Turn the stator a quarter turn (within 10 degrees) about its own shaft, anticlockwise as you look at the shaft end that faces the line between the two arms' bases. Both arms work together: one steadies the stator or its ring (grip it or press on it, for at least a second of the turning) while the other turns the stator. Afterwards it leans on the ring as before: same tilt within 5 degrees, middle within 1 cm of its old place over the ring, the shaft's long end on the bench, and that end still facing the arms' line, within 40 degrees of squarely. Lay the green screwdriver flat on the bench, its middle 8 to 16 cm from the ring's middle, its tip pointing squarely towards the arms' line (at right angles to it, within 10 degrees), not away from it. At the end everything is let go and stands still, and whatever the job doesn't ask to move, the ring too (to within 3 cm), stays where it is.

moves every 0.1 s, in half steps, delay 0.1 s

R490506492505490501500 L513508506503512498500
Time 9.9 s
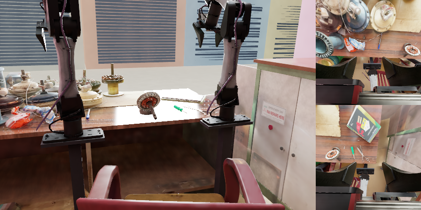C517 R564520575485588546596501530087 L395522524487589544595498531087

R481512483508482502500 L527518514506524494500
R462520467519466505500 L556534527512542488500
R442514458531452509500 L584538539521560485500
R424514450539440514500 L606540549529572483500
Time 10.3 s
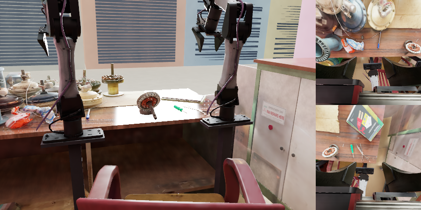C517 R563526571483588543593500537087 L398528526495590543597495522087

R415514455542434517500 L615540557534580480500
R411520460542432517500 L618540562536582479500
R409524464542430517500 L620542566537584476500
R409524464543432518500 L622542565537584476460
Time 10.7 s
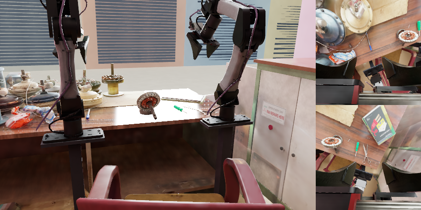C517 R552533560464581547577498563087 L414539531521585548598484486087

R409522464544432520500 L623540562539584475460
R409522464544432520500 L624544559538586473460
R407522465544432520500 L623552558535586472460
R407522465544432520473 L623556555532586472460
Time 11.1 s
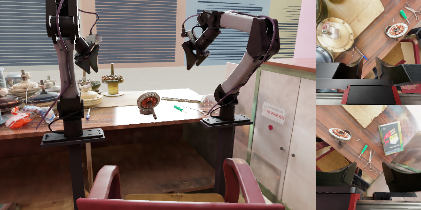C517 R541543551445572542552491585087 L431549539548576544582478448032

R407524465544432523473 L625554549534584471478
R409524468544434523484 L626554544533584469500
R410526470545434525500 L626554537532584467500
R409528472545432525500 L628554531530584468500
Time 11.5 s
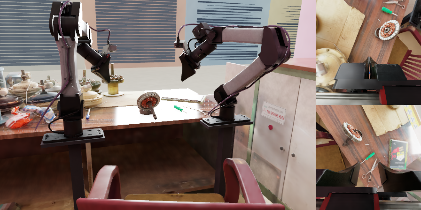C517 R529555544429564530523480595060 L448561546570566527552478418000

R410530474544430527500 L627550529531584465500
R415528483545430529500 L620536526532582464500
R421526489545430529500 L613532519531580463500
R431520497542434528500 L598528497523572465500
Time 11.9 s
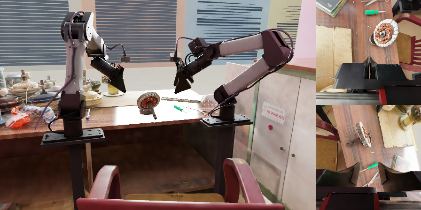C517 R520567540419556514494467594060 L465574553582557502512486402000

R439514503540438528500 L588526480516566467500
R451498508536446530500 L571516467507554473500
R459490510532454527500 L556506462502542476500
R470476504526466524500 L538492461495526480500
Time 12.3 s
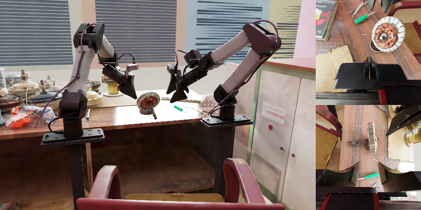C517 R514577540415552498472458586060 L477582555584551481479499402000

R477472500521476520500 L523484465491514485500
R484472496515484517500 L516480472487506487500
R488478495510490513500 L516482476484504489500
R491484496506492510500 L516482476484502489500
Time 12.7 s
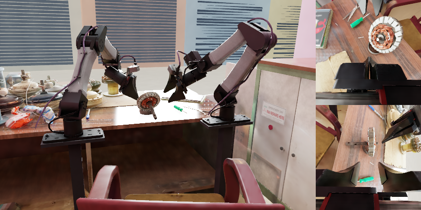C517 R511576541412547494467450580060 L479582553584549476471504405000

R492484495503492510500 L516484479482500490500
R493486497502494508500 L513488476483500491500
R496490498501496506500 L509492480485500495500
R499494498 L506494487491500496500
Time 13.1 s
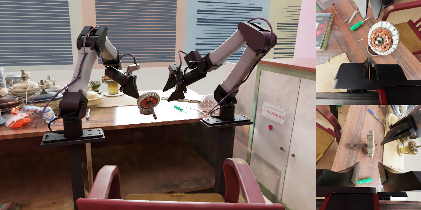C517 R510574540411544492467447578060 L480581552585545474470501405000

L502496492
hold
hold
hold
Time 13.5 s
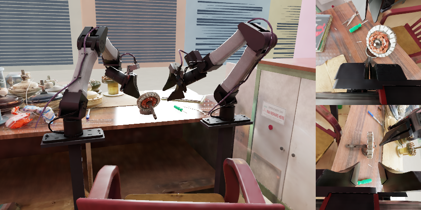C517 R510573540410543492467446578060 L481580550586543472470498405000

hold
R495506503498498501490 L510508497
R486512504497496507490 L522516494
R473520505493492511493 L533524492
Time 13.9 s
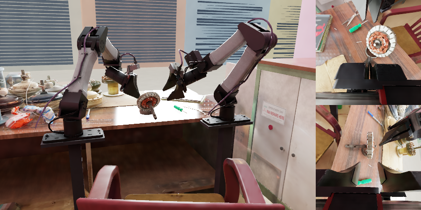C517 R510573540410542491467446577054 L481580550586543472470498405000

R464524505492488514500 L538526494
R454516504492488518500 L525526504
R449506505494488522500 L509526511506496499500
R459496501498490520500 L500518516506494499500
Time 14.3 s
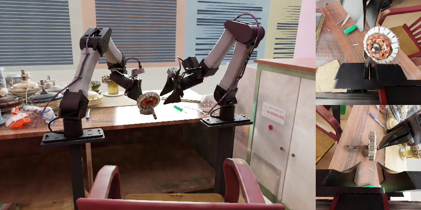C517 R506579541409538485466448578050 L486585547585543469468496405000

R461492497497492518500 L498520515506496499500
R464490494499490517500 L495522512
R466498490494490513500 L494524510
R471500490493492511500 L493528509
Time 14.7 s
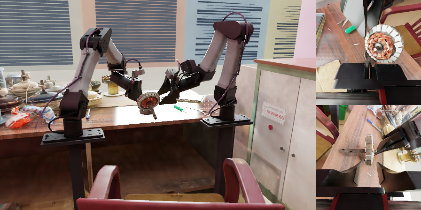C517 R501580542406531482467446577050 L487586548585543470468498405000

R472498489493492509500 L492530510
R474500488493492509500 L492532510
R477502488493492509500 L491532508
R478502490492494507500 L491528508
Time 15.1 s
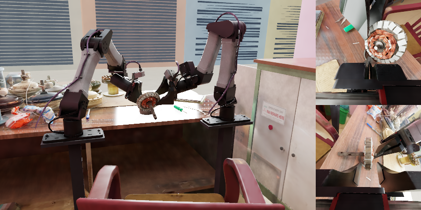C517 R498580541406526479467445577050 L487589548585543470468497405000

R482500490493496504500 L493522509
R488498491495496503500 L492520510
R490502492494498501500 L492520510
R493506492493498500500 L492520510
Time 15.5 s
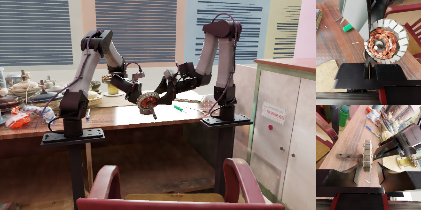C517 R496579541405522477468444576050 L487590547585542470468496405000

R495510491492498498500 L492520510
R497512490492498495500 L492520510
R498510492493498497500 L492518510
R497506495 L490518511505498504500
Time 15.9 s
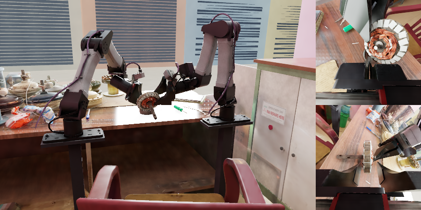C517 R495579540405522476468445577050 L487590547586541470469497405000

R499506498 L490518511505498504500
L489516509504498507500
L489516509504500507500
R498496501 L489516509504500507500
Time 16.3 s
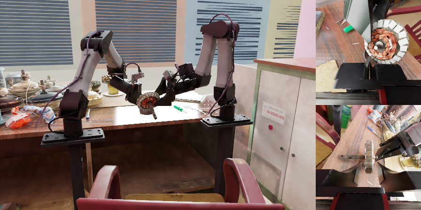C517 R495581540406522475467447578050 L487590547587539471469497405000

R498496501 L489516509505500509500
R499498503 L489516509505500509500
R499498503 L489516509504500507500
R499498503 L489516509504500507500
L489516509504500507500
L489516509504500507500
L489516509504500507500
L489516509504500507500
L489516509504500507500
L489516509504500507500
L489516509504500507500
L489516509504500507500
R498498501502500499460 L489516509504500507500
R498498501502500499460 L489516509504500507500
R498498501500500500466 L489516509504500507500
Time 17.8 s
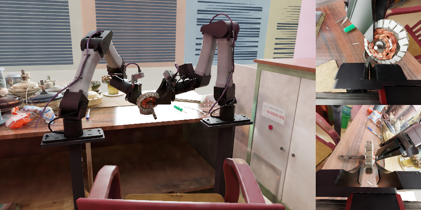C517 R495580540406522475467447578032 L487590547587539471469497405000

R499498503500502500471 L489516509504500507500
R499498503500502500471 L489516509504500507500
R499498503500502500471 L489516509504500507500
R499488503501504497490 L490516506504500507500
R502478503500506493490 L489516504505500509500
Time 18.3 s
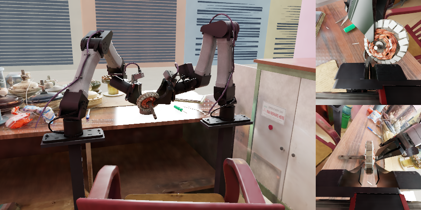C517 R495580540406522475467447578030 L487590547587539471469497405000

R505482504502512485490 L489516504504500507500
R508486505504516479490 L488516503503500510500
R508488505509520472490 L488516503503500510500
R510490508511524468490 L487516501502500511500
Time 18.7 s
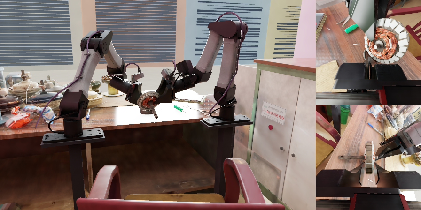C517 R496580540407531480466450579030 L488590548588538471470498405000

R511490510515528466490 L484516500503500512500
R511490514516530465490 L484518500503500512500
R512490516516532465490 L484516500503500512500
R513490518516534465490 L484516500501500513500
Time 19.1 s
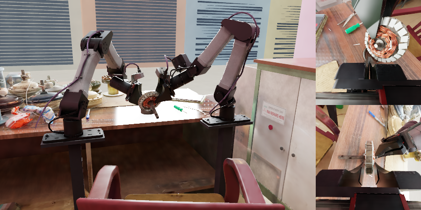C517 R497579539413548492465450579030 L488590548588537472470499405000

R515492517517536466490 L484516500501500513500
R517490518517536466490 L484516500501500513500
R518490519517538466490 L484516500501500513500
R521490520516540465490 L483516499501500513500
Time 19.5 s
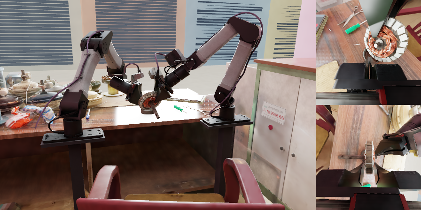C517 R497578538422563505463448577030 L488590548588537472470500405000

R521490520517542466490 L483516499501500513500
R520490523517542466490 L483516499501500513500
R520490523517542466490 L483516499501500513500
R521490524517542466490 L483516499501500513500
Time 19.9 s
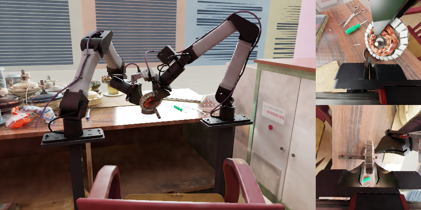C517 R497577537435574517462449577030 L488590548589537472470500405000

R521490524520542467490 L483516499501502513500
R523488523522540466490 L483516499502502515500
R525488522522540466490 L483516499502500515500
R525488522523538465490 L483516499499500514500
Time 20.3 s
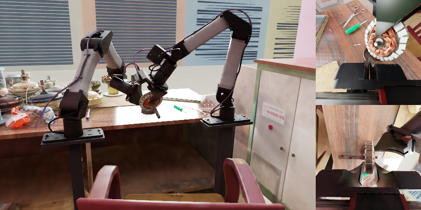C517 R496577537451582529464450579030 L488590548589537472470500405000

R527486521525536464490 L483516499502500515500
R527486521527536463490 L483516499502502515500
R528484520527534463490 L483516499502502515500
R528482520529534462490 L483516499500502516500
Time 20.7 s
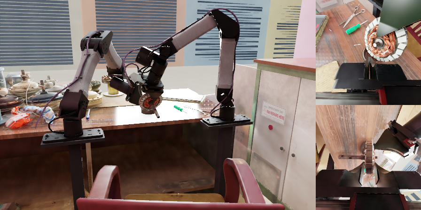C517 R495577537468586539466451580030 L488590548589536472470500405000

R530480519528532460490 L483516499500500516500
R531478521529530459490 L483516499500500516500
R533476520528530458490 L483516499500502516500
R532472518531528458490 L483516499502502515500
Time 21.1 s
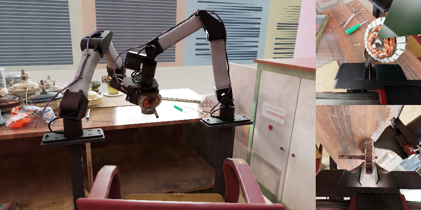C517 R493577537487587547468452581030 L488590548589536472470500405000

R529472518531524458490 L483516499502502515500
R525470515532520460490 L483516499500500516500
R524472513528516465490 L483516499500500516500
R523474512526512469490 L483516499502502515500
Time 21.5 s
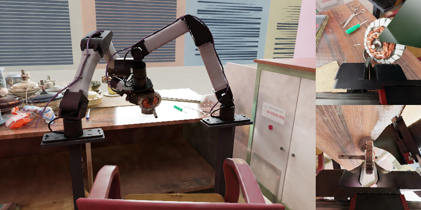C517 R492577537506585552471451582030 L488590548589536472470500405000

R522480510522504478490 L483516499502502515500
R520484509520500483490 L483516499502502515500
R520484509517496485490 L483516499500502516500
R521484511517496485490 L483516499500500516500
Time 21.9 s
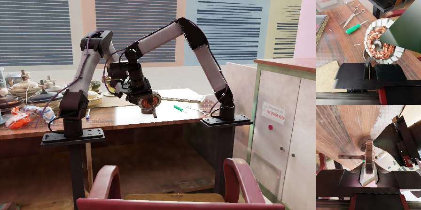C517 R492577537512583554473450582030 L488590548589536472470500405000

R521484511517496485490 L483516499500500516500
R521484511517496485490 L483516499502502515500
R521484511517496485490 L483516499502502515500
R521484511517496485490 L483516499502502515500
R521484511514496485490 L483516499500502516500
R519484512512496486490 L483516499500500516500
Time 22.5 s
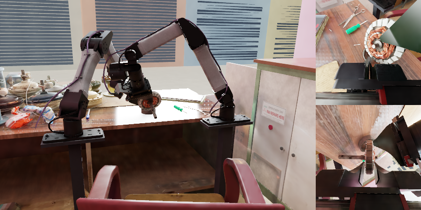C517 R492577537512582556473449581030 L488590548589536472470500405000

R519484512511496487490 L483516499500502516500
R517484513510496489490 L483516499502502515500
R516484511508498490490 L483516499502502515500
R516484511507498491490 L483516499502502515500
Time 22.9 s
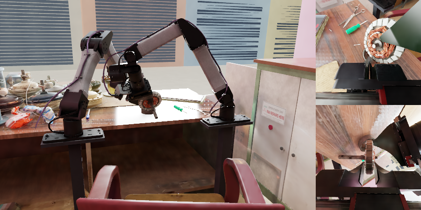C517 R492577537513581557471448580030 L488590548589536472470500405000

R516484511507498491490 L483516499500500516500
R514484512507498491490 L483516499500502516500
R513486511508498493490 L483516499502502515500
R509488511506498494490 L483516499502502515500
R505490509 L483516499500502516500
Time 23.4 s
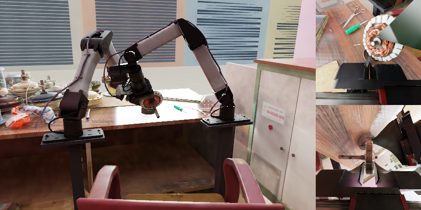C517 R494576537516580559468448579030 L488590548589536472470500405000

R500492507 L483516499500502516500
R496494505 L483516499500502516500
R495494503 L483516499500502516500
R495496503 L483516499500500516500
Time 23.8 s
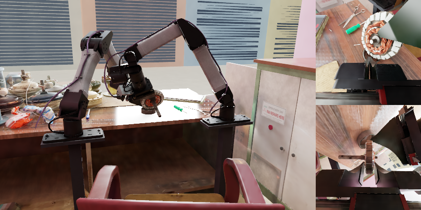C517 R494576538517579560467448578030 L488590548589536472470500405000

R494496501 L483516499500500516500
R496496500 L483516499502502515500
R491498496498498508490 L483516499502502515500
R486498497497496511490 L483516499502502515500
R483502494497496514490 L483516499500502516500
R479504492496496516490 L483516499500502516500
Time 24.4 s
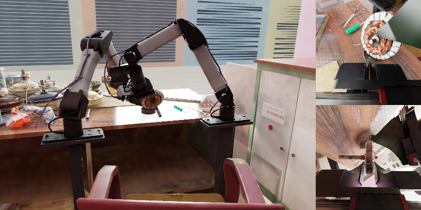C517 R495576538517578560465448578030 L488590548589536472470500405000

R477506493495496519490 L483516499500502516500
R479508492495496519490 L483516499500502516500
R478510490492498518490 L483516499502502515500
R478512490492500518490 L483516499502502515500
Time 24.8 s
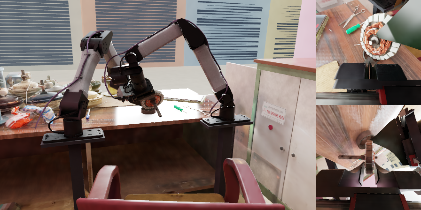C517 R494576538515577561463447576030 L488590548589536472470500405000

R478512490491502517490 L483516499500502516500
R479510489491502517490 L483516499500502516500
R479510489491502517490 L483516499500502516500
R479510489491502517490 L483516499502502515500
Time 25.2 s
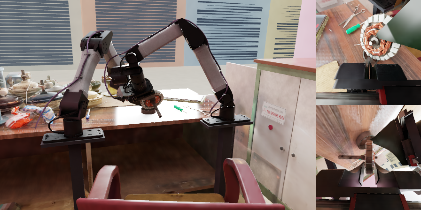C517 R494576538515577562463446576030 L488590548589536472470500405000

R481510488491502517490 L483516499500502516500
R482510490491502517490 L483516499499502514500
R484510489490502515490 L483516499500502516500
R482510490491502512490 L483516499500502516500
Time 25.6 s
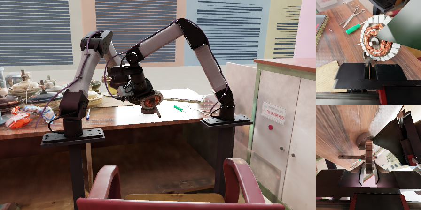C517 R494577538513578562464446576030 L488590548589536472470500405000

R485508490492502510490 L483516499500502516500
R489506493494502506490 L483516499500502516500
R497502495 L483516499500502516500
R497502495 L483516499499502514500
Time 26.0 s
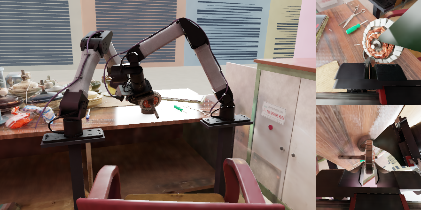C517 R492577538510579560465446577030 L488590548589537472470500405000

R499502498498502501490 L483516499499502514500
R500500500500500500490 L483516499499502514500
R500500500500500500531 L483516499500502516500
R500500500500500500531 L483516499500502516500
R500500500500500500527 L483516499499502514500
R501514495 L483516499499502514500
R503522493496500493500 L483516499500502516500
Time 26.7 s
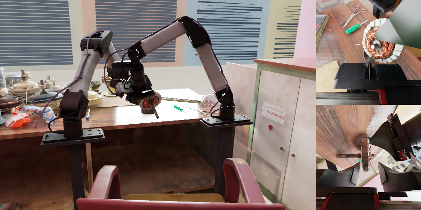C517 R492574538508578562467443576060 L488590548589537472470500405000

R503524493496500493500 L483516499500502516500
R504522495496500493500 L483516499499502514500
R502522496496500493500 L483516499499502514500
R502522496496500493500 L483516499500502516500
R502518496494500494500 L483516499500502516500
R501510495 L483516499499502514500
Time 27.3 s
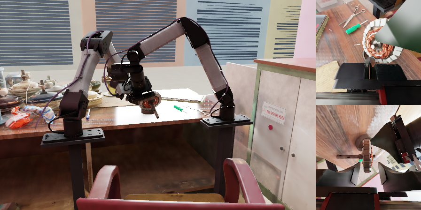C517 R492576538509578561466445576060 L488590548589537472470500405000

R500502496 L483516499499502514500
L483516499500502516500
L483516499499502514500
L483516499499502514500
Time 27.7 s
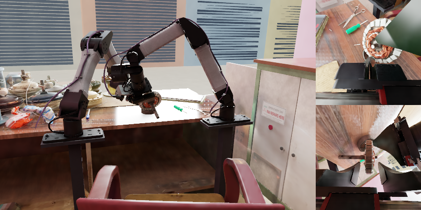C517 R492577537510579560466446577060 L488590548589537472470500405000

L483516499500502516500
R503480489498494508500 L477494500500502516500
R505462476493488516500 L470474501499502514500
R512440465491482524500 L449466500499492517500
R513422455487478533500 L432460499494482517500
R506430464489492532500 L412452489491474517500
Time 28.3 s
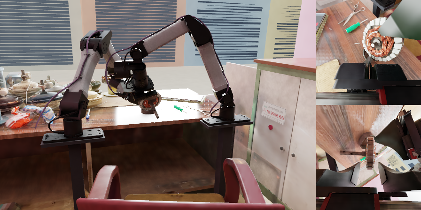C517 R494573535504582558464447577060 L485589548588539473471499404000

R503452477489508525500 L406446486493470516500
R502474487490518515500 L423430483495474508500
R515476498488528512500 L435420480498476504540
R526472505488534512500 L436420478498476504540
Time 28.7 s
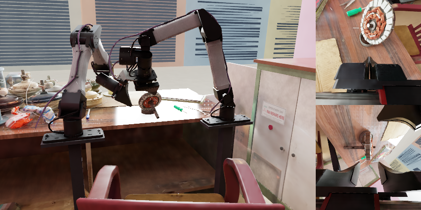C517 R494565531495584554470447580060 L469587547587547484486492401005

R536474514487536510500 L436424466492476502533
R548476525486544511500 L438428462490474503506
R554476533483548515500 L443428459488472503500
R557478538483552519500 L469440463487480501500
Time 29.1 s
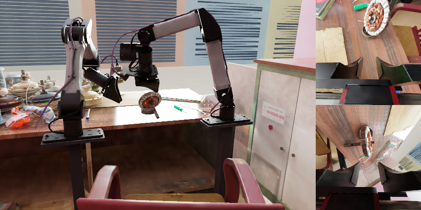C517 R498563534502587549485452587060 L457582545586550497500492400044

R557478538483554522500 L491448473490488499500
R556484536483554522500 L507458477491496496500
R558494535482554520500 L513462478492498495500
R557506534481552518500 L514460480494500494500
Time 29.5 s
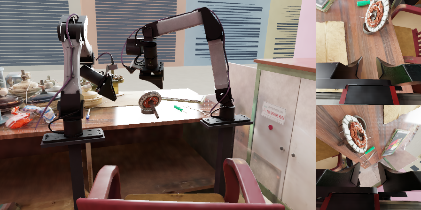C517 R506561542507591540513459590060 L452580544585552501507490401044

R558512531480552517500 L514458480494500494500
R552516529481552518500 L513462483494500494500
R548518530482552520500 L511470487497500495500
R542522528482552520474 L509480495
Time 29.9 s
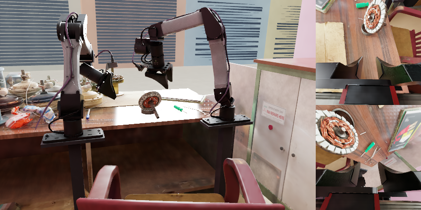C517 R515564550512595529539469587060 L452577542585552500508488401044

R535526528484550524474 L507488500
R526532529487550524485 L505492504
R522540529487550524500 L504494507
R512546528487552524500 L502496508
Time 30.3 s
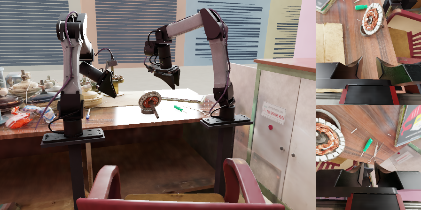C517 R524568556513598516562479576034 L453575540586551500508486401044

R508552525488550523500 L501498506
R498546515491538520500 L500500504
R492548507490532515500
R487546505492530514500
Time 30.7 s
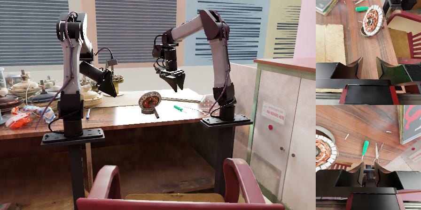C517 R527574560509599508578488561034 L453575541587550500508487401044

R490546506492530514500
R494542506493528511500
R493532504495522512500
R490530503497520511500
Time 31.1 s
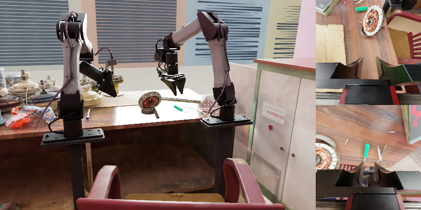C517 R527579560507600503585493552034 L453575541587550500508487401044

R491530501496522509500
R491532501494524510500
R493534500493524509500
R493530497493522509500
